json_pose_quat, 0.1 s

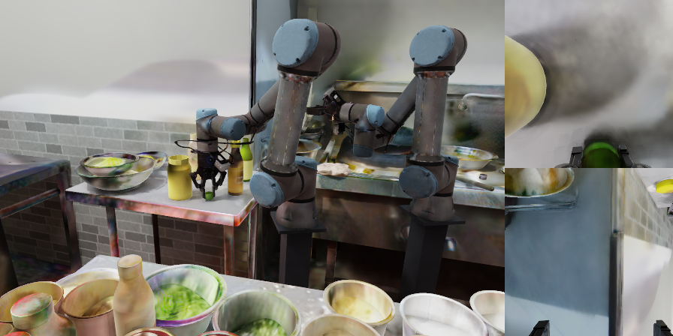R 331 137 363, 81 58 0, -58 81 0, 88. L 149 566 63, 0 0 -100, 20 -98 0, 33. Camera -1080 583 539, 95 -14 -29, -14 -99 1
{"right": {"position": [0.331, 0.137, 0.363], "rotation": [0.675, -0.216, 0.673, 0.215], "gripper": 0.088}, "left": {"position": [0.149, 0.566, 0.063], "rotation": [0.000, -0.995, -0.102, 0.002], "gripper": 0.033}}

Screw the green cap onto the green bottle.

{"left": {"position": [0.150, 0.566, 0.145], "rotation": [0.002, -0.995, -0.102, 0.000], "gripper": 0.000}}
